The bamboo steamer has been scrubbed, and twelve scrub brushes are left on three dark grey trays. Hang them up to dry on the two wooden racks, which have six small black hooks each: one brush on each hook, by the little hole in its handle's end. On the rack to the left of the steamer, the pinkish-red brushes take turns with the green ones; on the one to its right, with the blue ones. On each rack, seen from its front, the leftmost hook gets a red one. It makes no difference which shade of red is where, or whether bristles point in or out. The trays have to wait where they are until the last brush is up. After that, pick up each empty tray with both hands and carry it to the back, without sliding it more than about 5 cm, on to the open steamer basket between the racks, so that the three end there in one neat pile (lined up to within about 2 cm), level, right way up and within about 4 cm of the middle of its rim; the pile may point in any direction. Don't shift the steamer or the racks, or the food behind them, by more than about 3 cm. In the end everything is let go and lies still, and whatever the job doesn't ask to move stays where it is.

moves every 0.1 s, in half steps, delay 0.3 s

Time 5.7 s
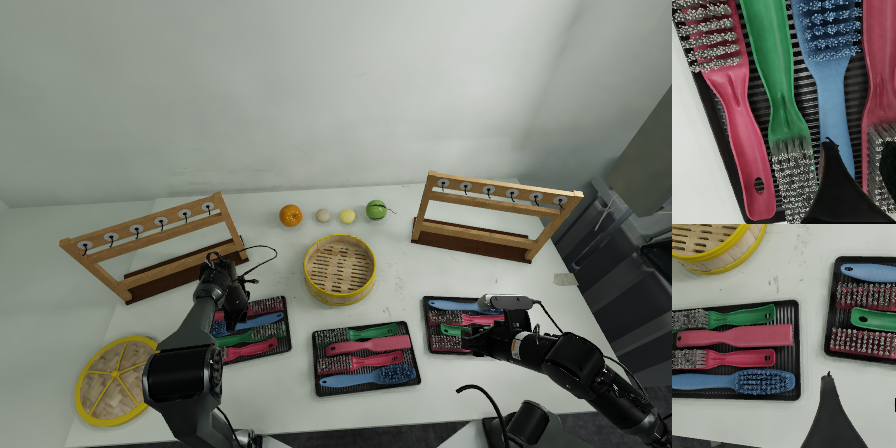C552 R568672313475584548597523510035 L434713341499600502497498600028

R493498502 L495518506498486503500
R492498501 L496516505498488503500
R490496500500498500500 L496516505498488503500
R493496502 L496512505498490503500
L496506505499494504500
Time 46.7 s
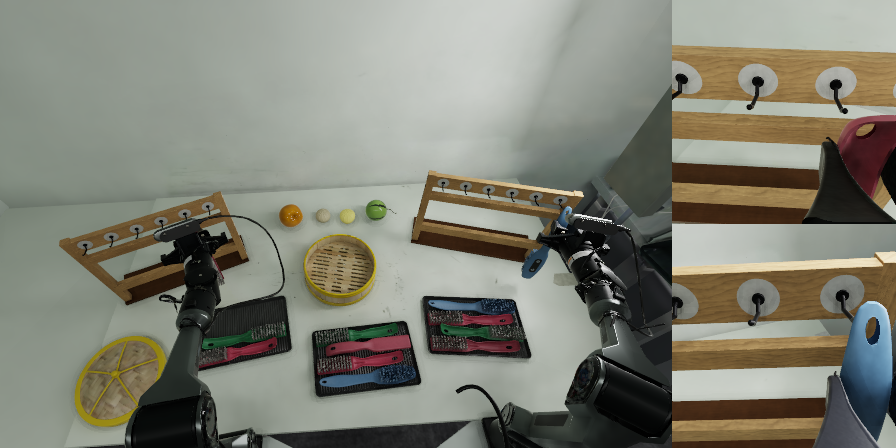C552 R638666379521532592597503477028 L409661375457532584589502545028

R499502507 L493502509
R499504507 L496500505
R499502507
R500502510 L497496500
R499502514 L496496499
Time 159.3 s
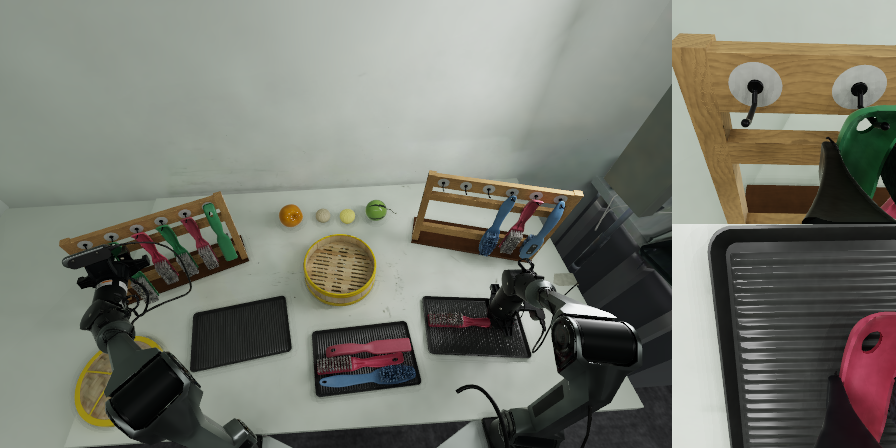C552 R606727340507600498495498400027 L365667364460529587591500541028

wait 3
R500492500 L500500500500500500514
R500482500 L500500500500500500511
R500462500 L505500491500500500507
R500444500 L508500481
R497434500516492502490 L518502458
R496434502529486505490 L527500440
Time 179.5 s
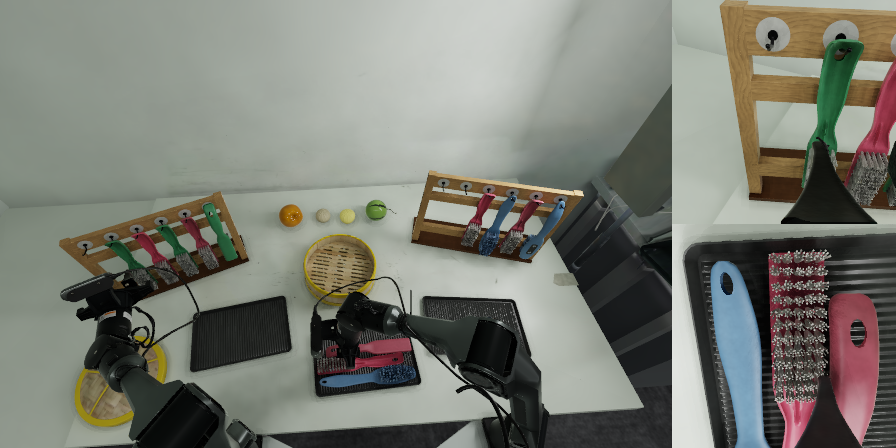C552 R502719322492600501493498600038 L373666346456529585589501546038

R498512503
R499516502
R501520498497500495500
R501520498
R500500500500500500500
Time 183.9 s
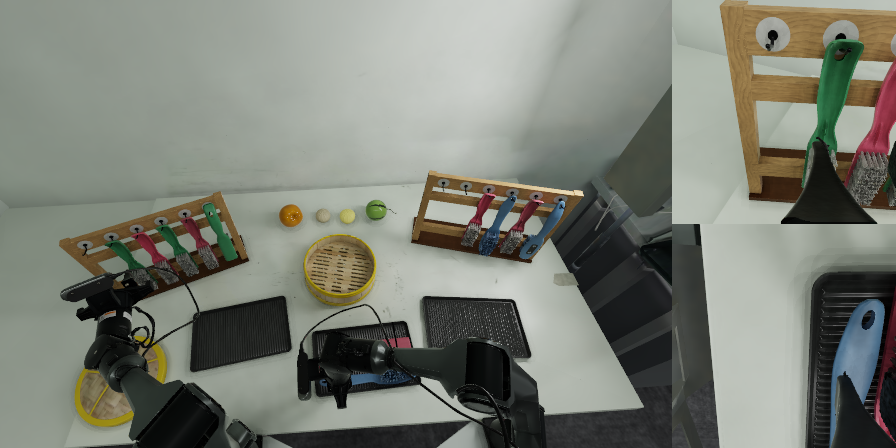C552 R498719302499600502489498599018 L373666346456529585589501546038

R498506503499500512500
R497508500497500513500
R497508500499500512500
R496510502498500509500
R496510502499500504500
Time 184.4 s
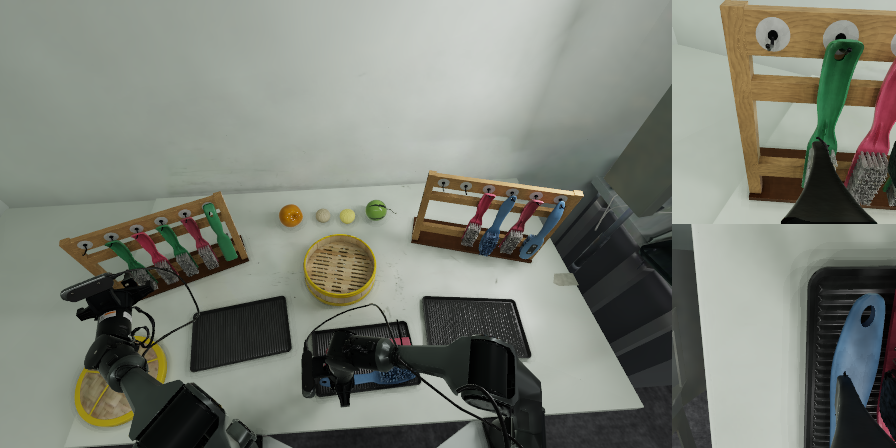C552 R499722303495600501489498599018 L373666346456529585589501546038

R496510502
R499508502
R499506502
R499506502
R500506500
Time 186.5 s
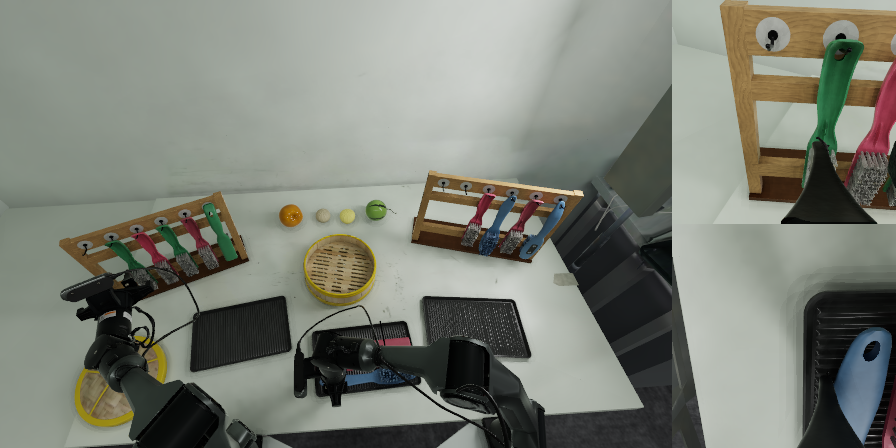C552 R496726304506600500491500600037 L373666346456529585589501546038

R503502500
R502500501501500498475
R502498501501500498475
R502498501501500498484
R501498498501500498485
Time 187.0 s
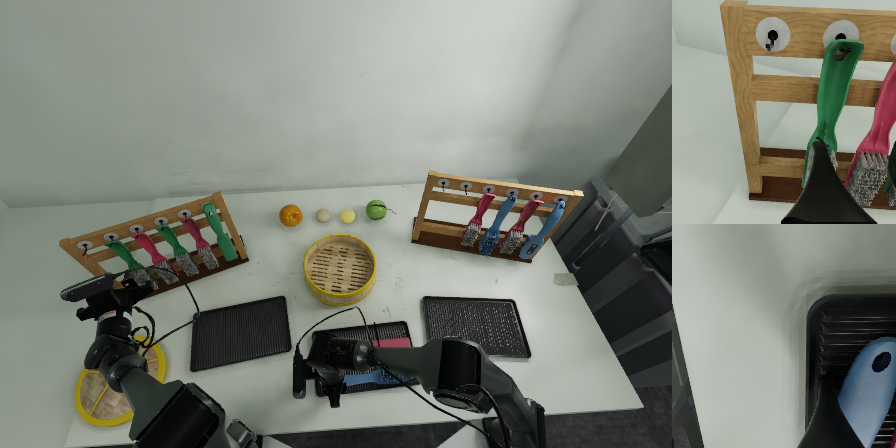C552 R497727303509600500491501600028 L373666346456529585589501546038

R501498498501500498485
hold
hold
hold
hold
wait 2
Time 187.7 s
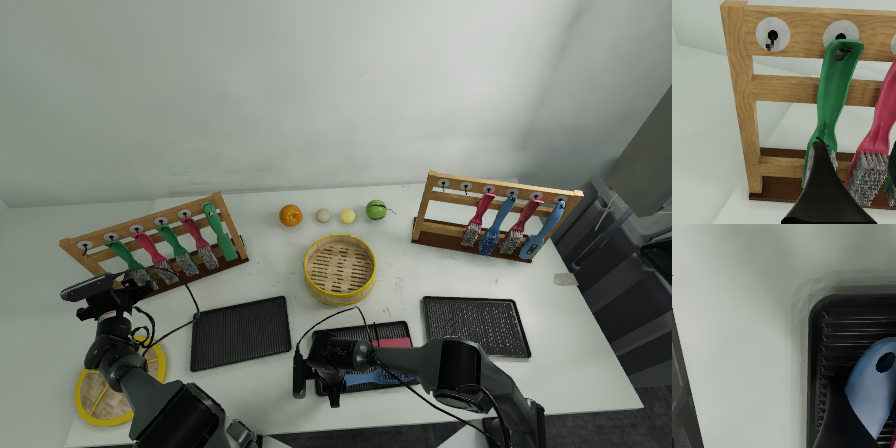C552 R497727303509600500491501600028 L373666346456529585589501546038

hold
hold
R499488502 L524502496501492498500
R499480502 L549502490502484494500
R500462500 L569504486502484491500
R500448500 L578506485500488490500
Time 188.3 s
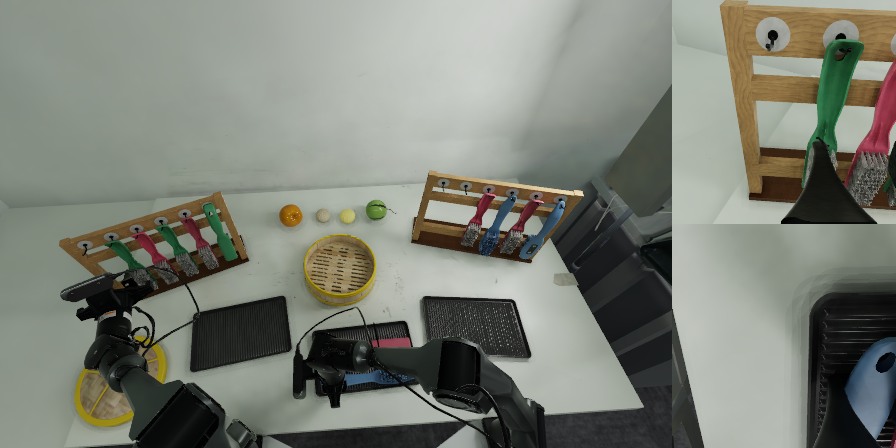C552 R497727303510600500491501600028 L373666345455529584588500547038

R499452502 L557506489499492492500
R508440506503502510490 L550508491498496493478
R517426511505504514490 L550510491499498494478
R525414514505506517490 L560510491501500493490
R519440512503504512490 L541506494
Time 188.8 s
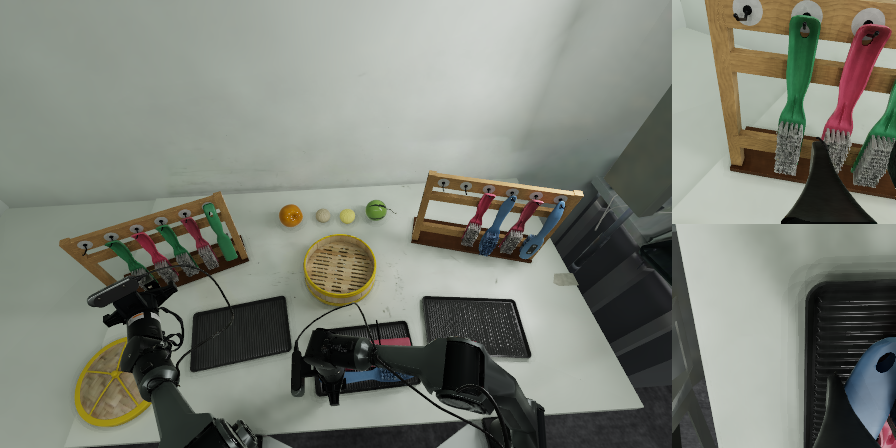C552 R497720303509600500491501600028 L387667342450532580584496554027

R532448520503508510490 L541506494499502494500
R546450526503510510490 L548508494499504494500
R557440532504514511490 L559512493499506492500
R539454525503510510490 L542510495499504494500
R540458526502512514490 L543510493498506493500
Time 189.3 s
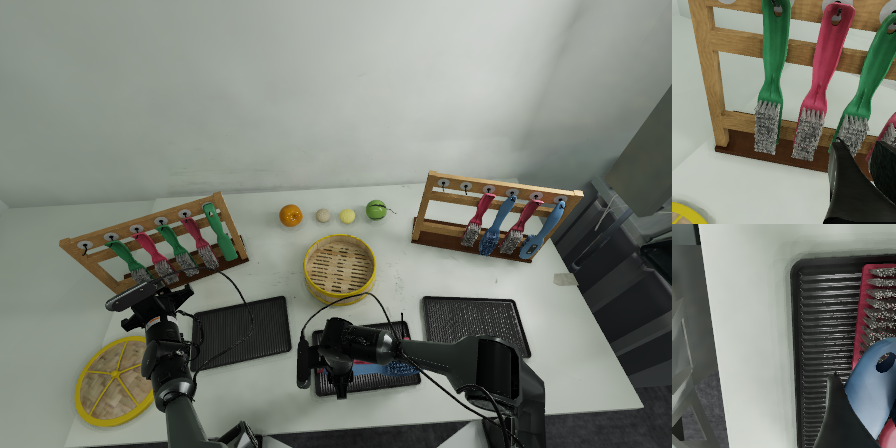C552 R502707306501600503495497600028 L397668341452533581584493553017

R549458531500516516490 L555512492498508493500
R553454533501518518490 L560512491499510492500
R552452538502522527490 L539508495482520529500
R553452539501524534490 L518506499465532567500
R538466530501518528490 L507502501464530568500
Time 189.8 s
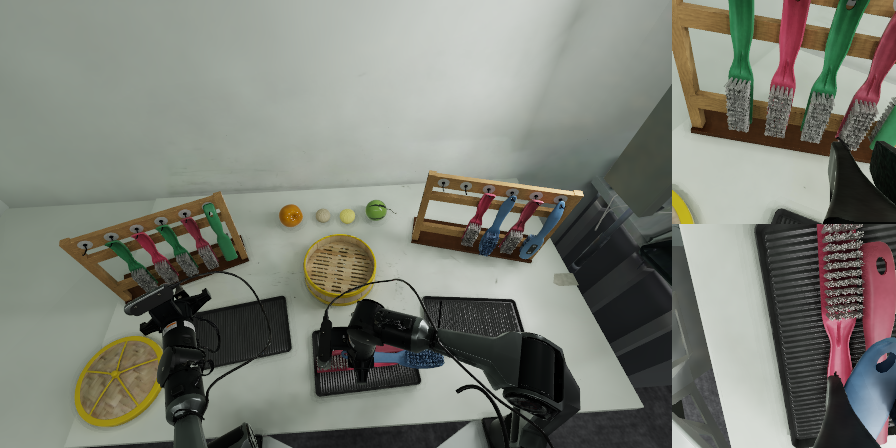C552 R512697312494600505506495600028 L408670339457536583587490549017

R538466532504520531490 L504500501458536584500
R543464539504524534490 L503500502453542595500
R532470530505518526490 L502500501462532574500
R534468534508522529490 L503500502459536582500
R540468539511526531490 L502500501453540593500
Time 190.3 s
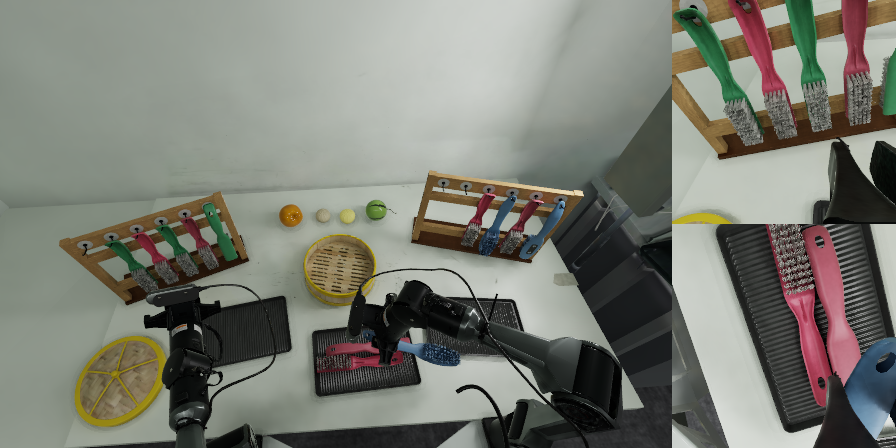C552 R523689319477597508523497597028 L410670338458537583588541526017

R542468540511528531490 L532506497463540567500
R536468541511524529490 L562512492477534533500
R532472537512522527490 L581518487489526501500
R522478527510516520490 L561516487493516492500
R522480527511516519490 L563518488493518489500
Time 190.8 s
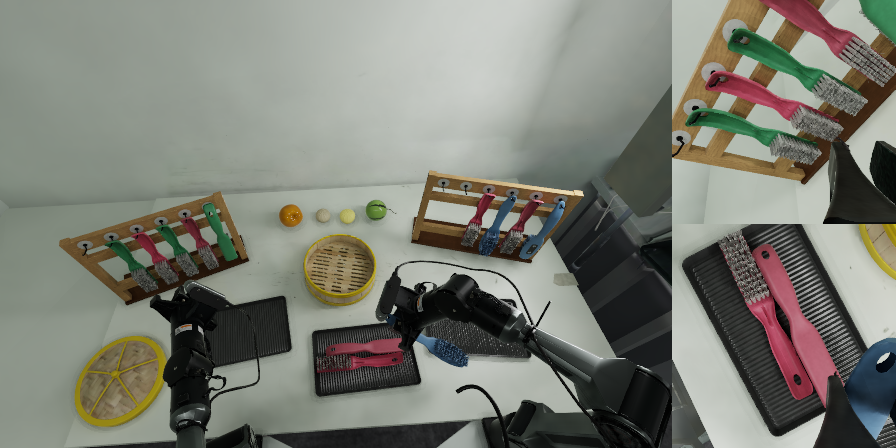C552 R532684326464591518540497592028 L414670338461537585557582491017

R525478533512520520490 L573520488491522488500
R530474536514522521490 L584522487491526485500
R521478529512518517490 L563516491493518489500
R524478531514518518490 L564518489492520491500
R530476536515522520490 L573518488489524491500
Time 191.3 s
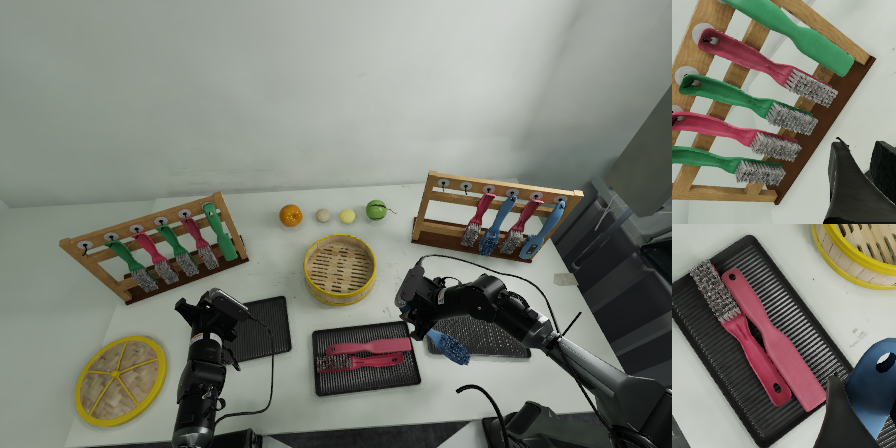C552 R539681331457586528552498586028 L430674335477543587560577478017

R534474541516524522490 L579520486487526490500
R537472547518526522490 L582522486483528489500
R540470549518528522490 L585522485483528489500
R537472547518526519490 L578516488485526490500
R540472549519528518490 L578514488482526494500
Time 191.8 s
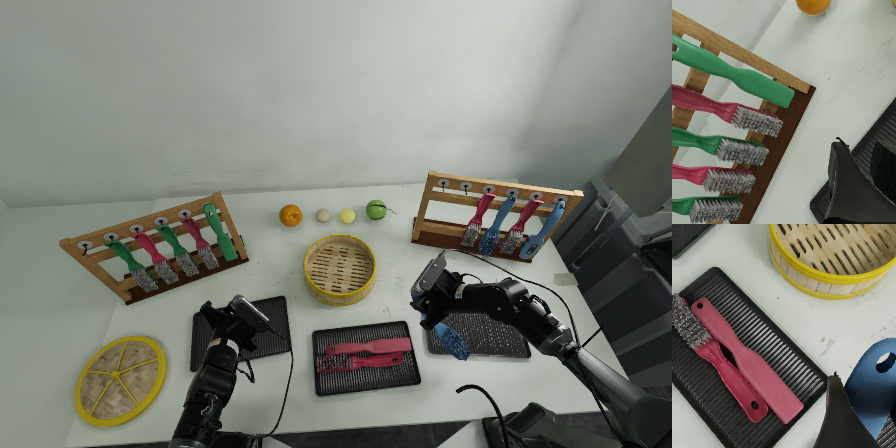C552 R545677337453579540564498577028 L444678333494551586560571462017

R543472552521530519490 L581514487479526494500
R540472549519528518490 L574516489478522496500
R542472553522528517490 L574520489476522499500
R547470560522530517490 L580522489473524499500
R545472556522528514490 L573520488474520500500
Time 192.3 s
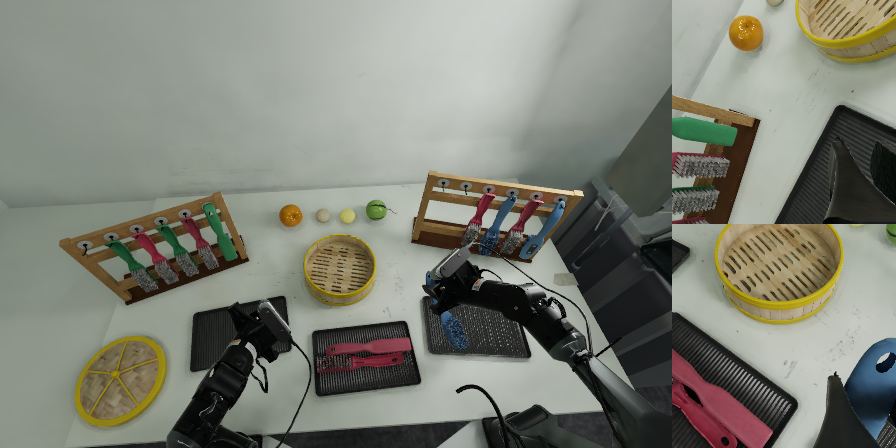C552 R553674346455569556577499564028 L461681329513561578553562442017

R548472558522530514490 L575520488475520503500
R550474562520532513490 L579522486474522505500
R547478560519530512490 L574522487475518506500
R548482565520530510490 L577524486474518507500
R551482568520532510490 L581528484473518509500
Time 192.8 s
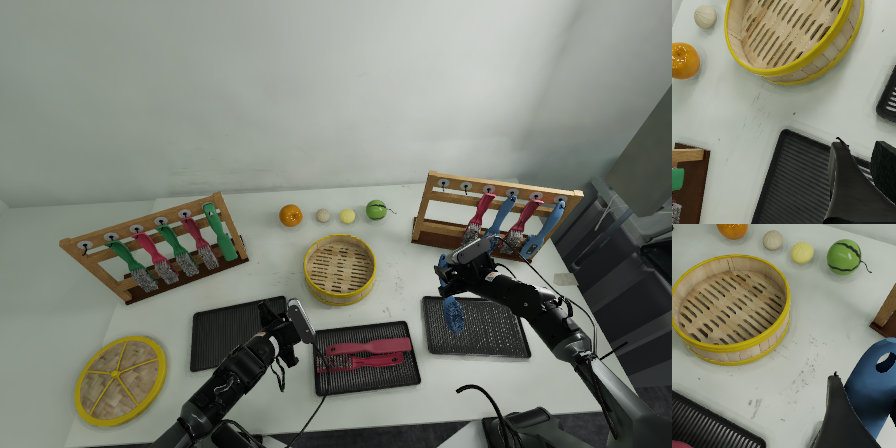C552 R562670356460558571587500549028 L475686327522574563542551425017

R551484568518532509490 L578526485473516509500
R551484568518532509490 L581528484473516509500
R550484569518532506490 L582530483474516510500
R552480573521534506490 L585532482473516512500
R542480553518526504490 L560524486481512508500
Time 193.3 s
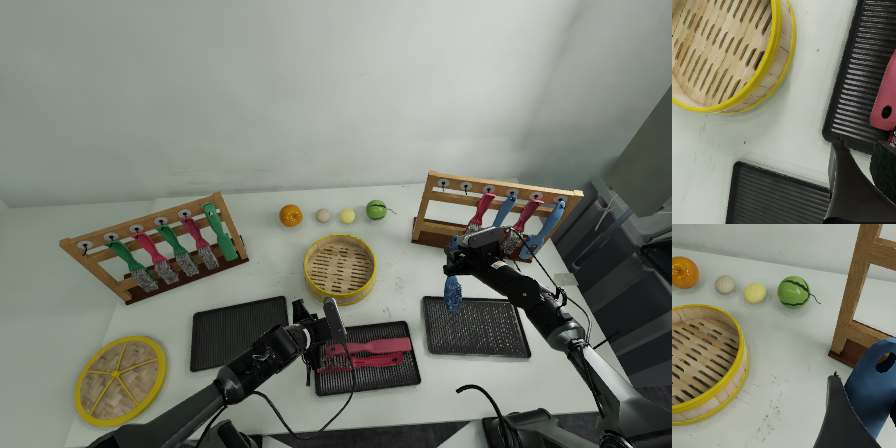C552 R569668368470548582594502533028 L491692324523587544529537412017

R537480550516526502490 L560524486481510508500
R538482552516528502490 L568530485480510510500
R540482559519532502490 L579536483476512512500
R533484546514526501490 L561528484483510509500
R530484543514526501490 L559532483483510509500
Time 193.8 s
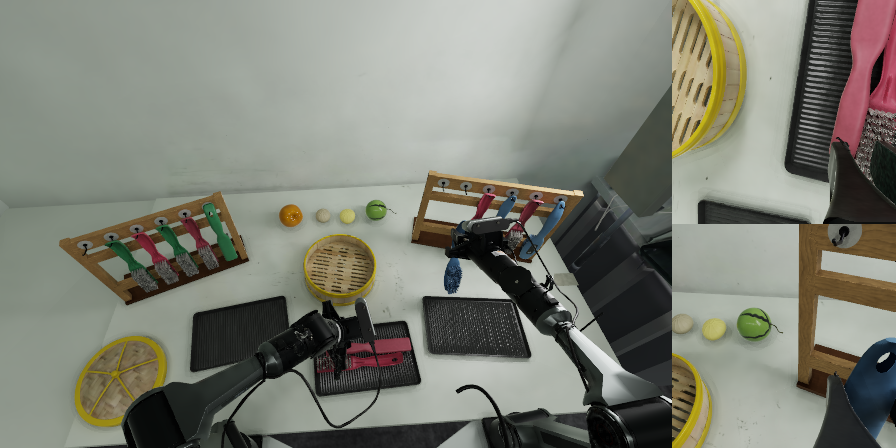C552 R576667379484541590599502517028 L504697321520594529520525405017

R527484544514528498490 L565538482480508510500
R528484545514530498490 L572542483479508511500
R529486535511526499490 L558534484483508509500
R524488524510524497490 L544536486485506509500
R520488516510522497490 L533536487485504509500
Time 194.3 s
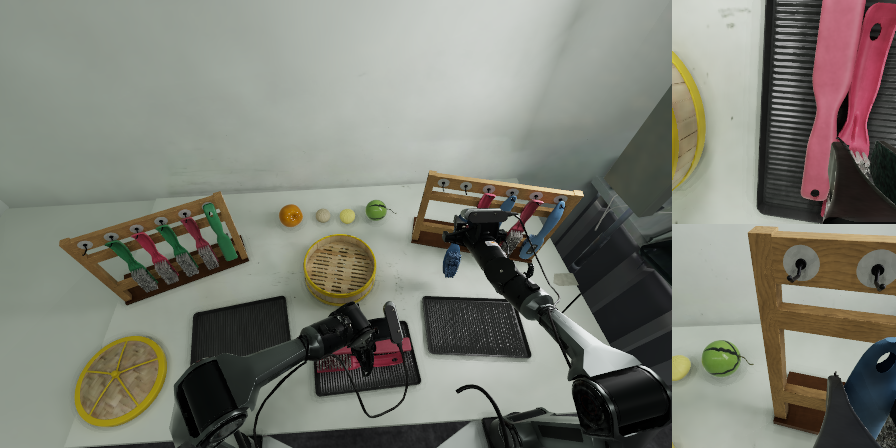C552 R579666388499534594600503500028 L518704319514598515514513402017

R517488514508520496490 L529536489485504509500
R519490512507520498490 L524530488487504507500
R518490509505516497490 L521524489491504505500
R518490506505514497490 L517520491492504504500
R516490505505514497490 L517518491492504504500
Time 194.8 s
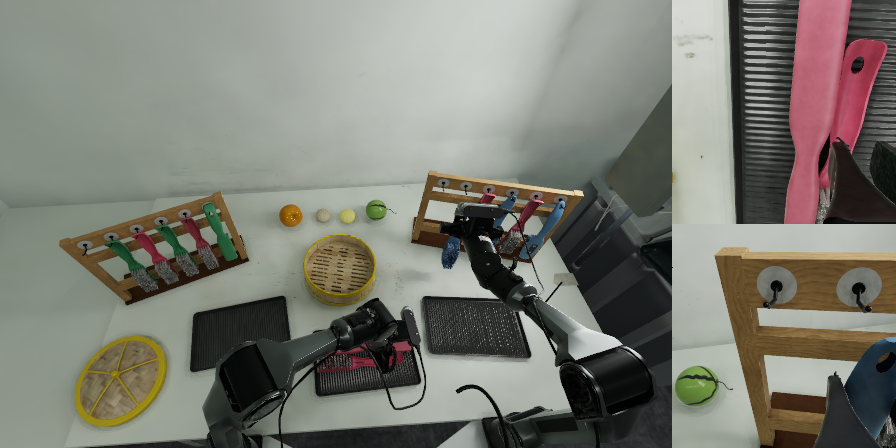C552 R581666392509530595599502489028 L525711318509599506512505401017

R515490504505514497490 L516518492492502504500
R513492505505512497490 L515518491492502504500
R515492504504512498490 L515518491493502505500
R515492504504510498490 L512512491495504503500
R514490501502508497490 L509508492
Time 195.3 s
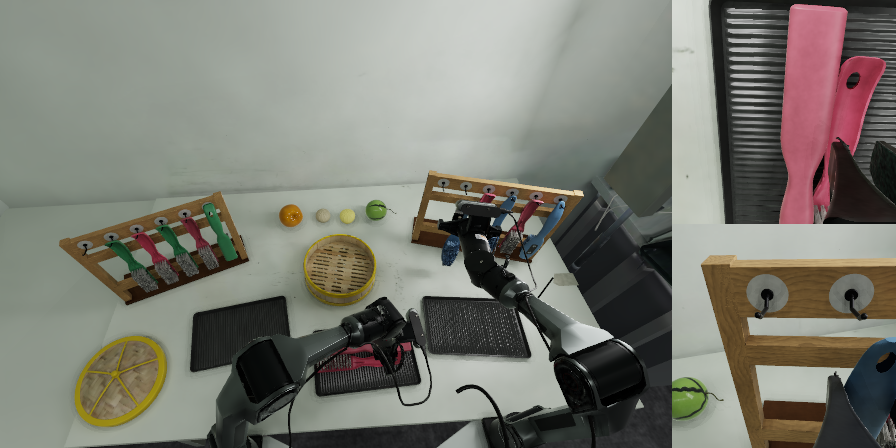C552 R581666393515529595599502484028 L527715317506600501512501401017

R513490500502506497490 L505504494
R513492500502506497490 L505502494
R513492500504506498490 L505502494
R510492500 L505502494
R506494499 L504502495
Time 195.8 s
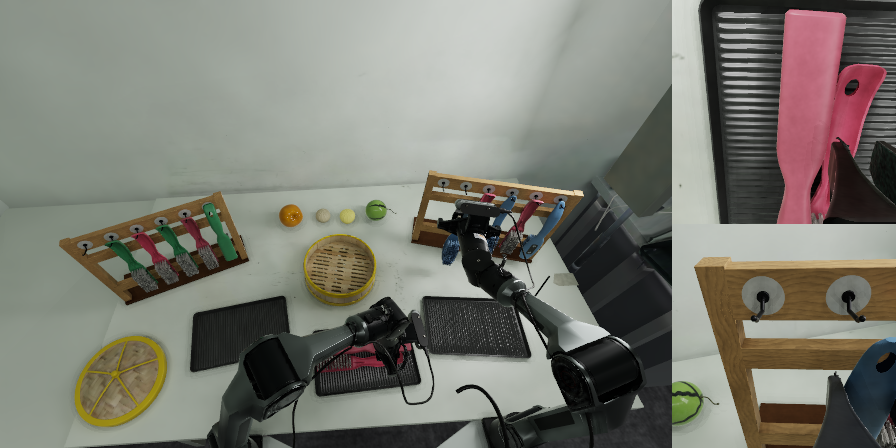C552 R582666394517528594598502482028 L528716317505600500511499401017

L502502497
hold
hold
hold
R496498505 L501504496501500498500
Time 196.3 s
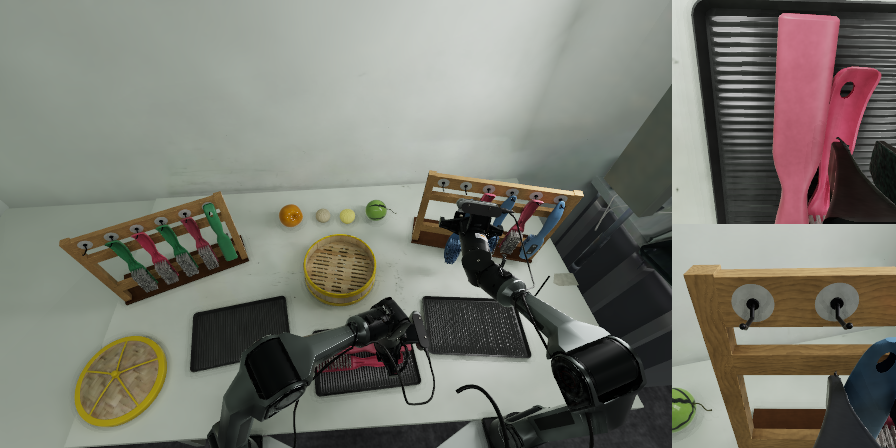C552 R583665394519527594598501480028 L528716316505600499510499401017

R493498509 L502510491502502497500
R494500511 L500512490
R495502513 L499512494502504497500
R496504515 L501510498504504495500
R497504510 L502506501504504495500
R499506512 L500506500504504495500
R502508514 L500508500504504495500
R503508512 L500506500504504495500
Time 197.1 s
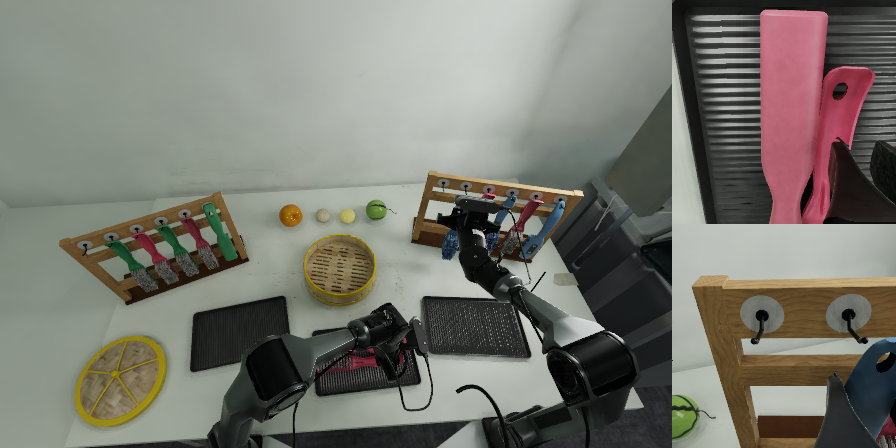C552 R582664396519526595598501480028 L528719314505600499507499400017

R502506507 L502508501505504494500
R500504503 L502510501503504492500
R502504501 L503508502503504492500
R502504501 L503510502
R502504501 L500510503501500498500
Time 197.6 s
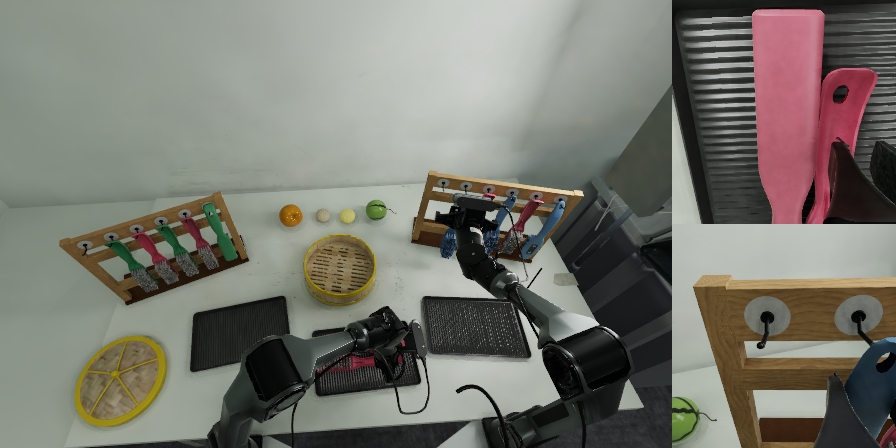C552 R581665398519526595598501480028 L528722314506600500504500400017

R502504501 L500512503
R502504501 L498510503
L498506503
L500504503
L500504503
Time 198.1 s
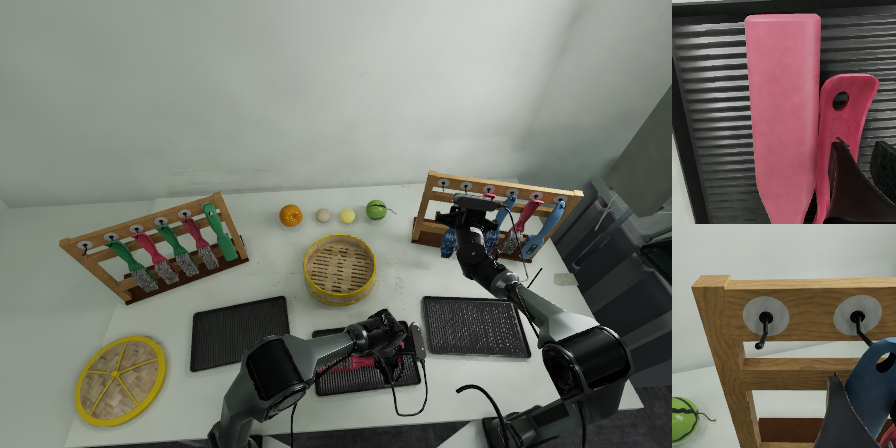C552 R582665398519527594598501480028 L528724314507600500503500400017

L499504504
L499502504
L498502503
L499502502
L499502502
hold
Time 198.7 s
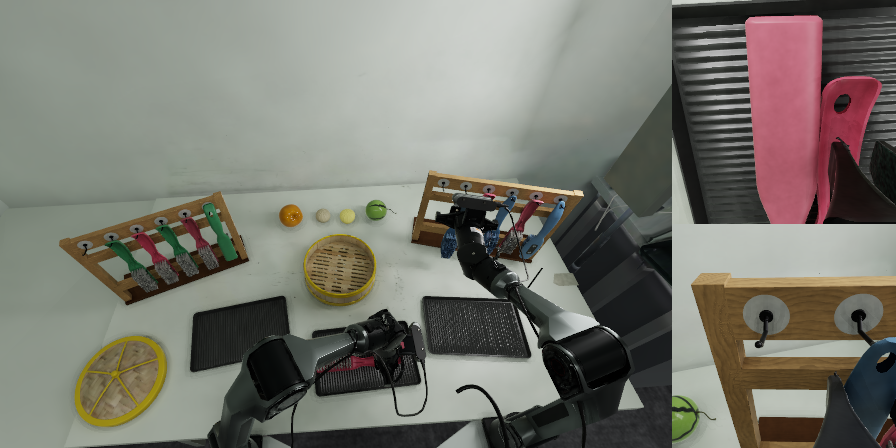C552 R581665398519527594598501480028 L528724314508600500503500400017

hold
R502502501 L497502508
R503502502 L496502512499502502500
R505502504 L496502512
L499500507
L502498504
L504496501500500500522
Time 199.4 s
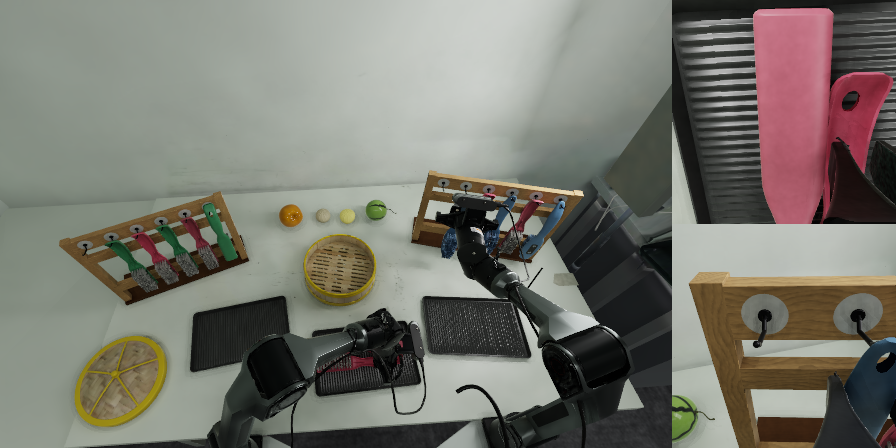C552 R582665398519527594598500480028 L527725315507600500503500400017

L504496501500500500522
L504496501500500500510
L503496500
L503496500
hold
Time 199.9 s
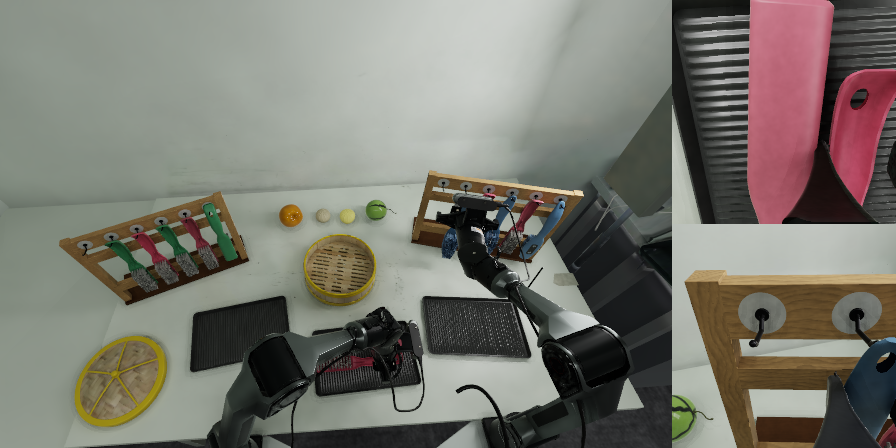C552 R582666398519527594598501480028 L527725316508600500503500400038

R502500504
R501500508
R503500510 L500506497
R501498511 L498512499498500503500
R503498510 L498516499
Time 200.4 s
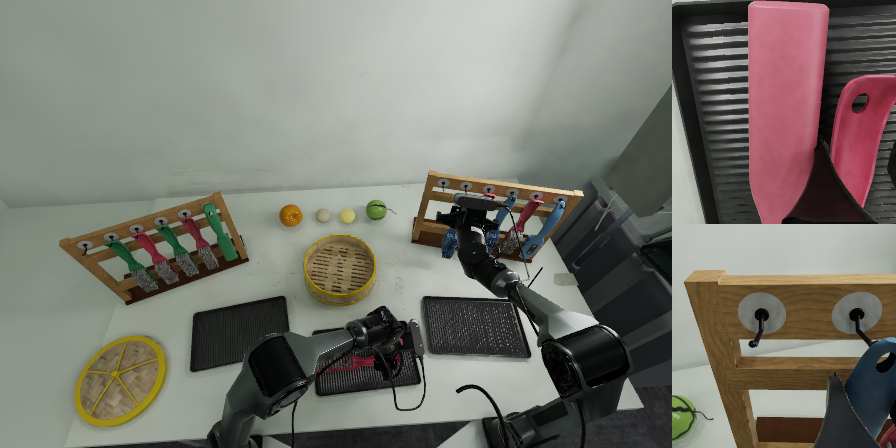C552 R582666399519527594598501480028 L528724316508600501503500400038

R503500510 L498518499498500503500
R504504511 L500516500498500503500
R503504510 L500514500
R501506511 L500508500
R501506511
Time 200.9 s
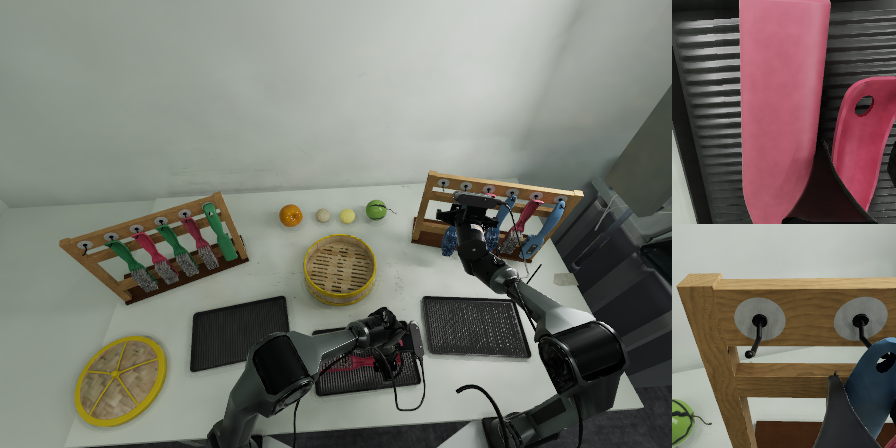C552 R583666401519527594598501480028 L528727316506600499503499400038

R501504508
R503506510 L500502500500500500473
R501510511 L500500500500500500473
R501506508 L500500500500500500484
R501502506 L500500500499500502484
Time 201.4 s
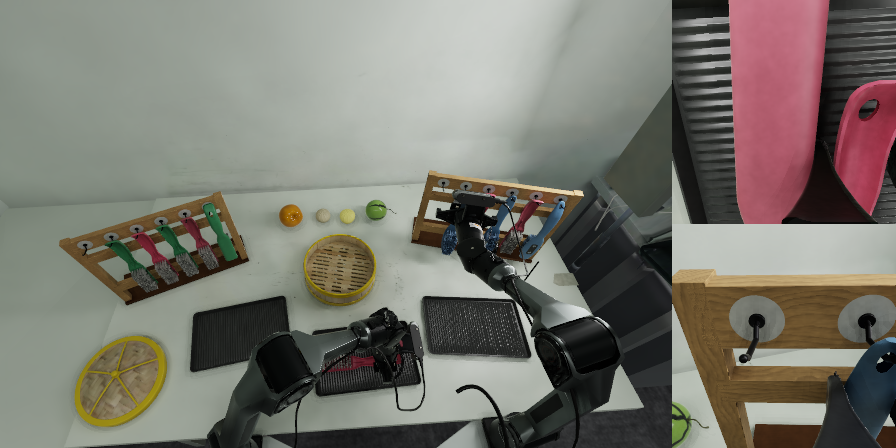C552 R583668403519527594598501480028 L528728316505600499503499400028

R502500501 L500500500500500500484
hold
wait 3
R500500500500500500514 L498492499
R500500500500500500512 L500482500
R497500490500500500508 L500462500
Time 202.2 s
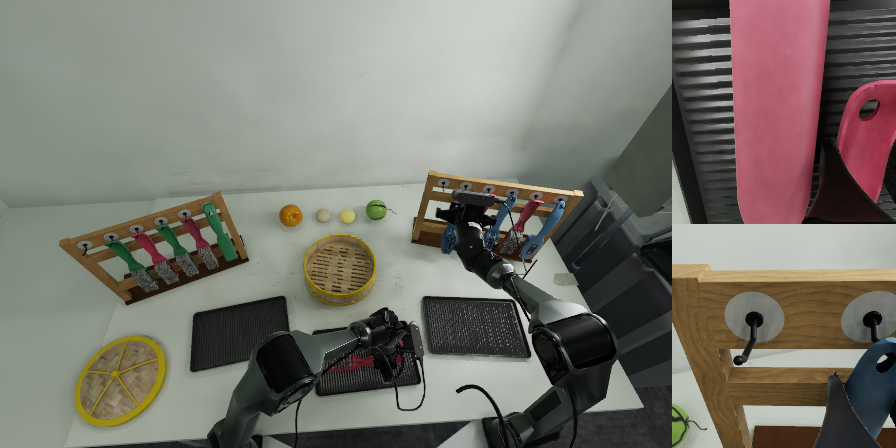C552 R584669404519527594598501480028 L528728316505600499503499400028

R495500481 L502444501
R491500465 L490424503508500493490
R491498453 L476414504515500487490
R489498446 L466410504522500482490
R492498461 L472440506517500488490
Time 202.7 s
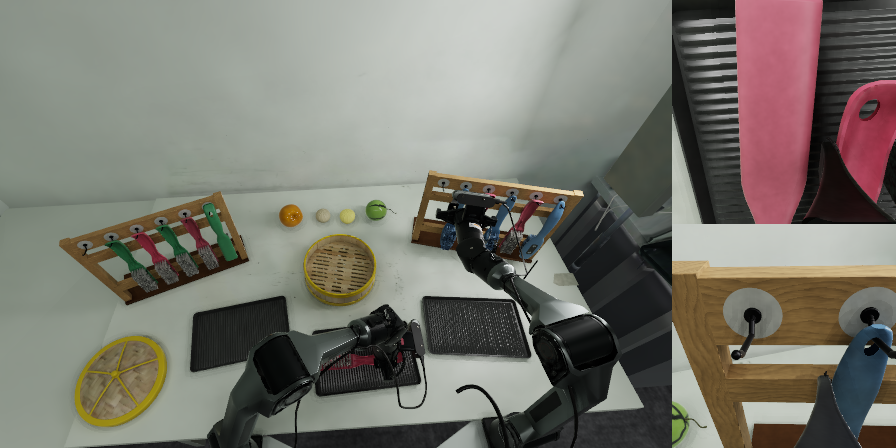C552 R584669402519528594598501480039 L528722316505600499503499400028

R493500469497496500500 L463450512517498488490
R493500474494488501500 L449452513520494488490
R491502473494482501500 L436446514522494484490
R490504480494484501500 L455458513519494489490
R490506477493484499500 L452460513519494489490
